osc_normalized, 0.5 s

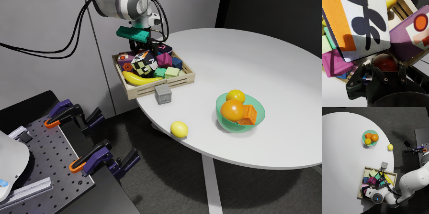R 614 239 31, 1 0 -100, -34 94 0, 72. Camera 162 -397 498, 46 53 -71, 75 -66 1

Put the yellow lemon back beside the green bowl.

[0.000, -0.001, -0.001, 0.001, 0.008, -0.002, -0.84]
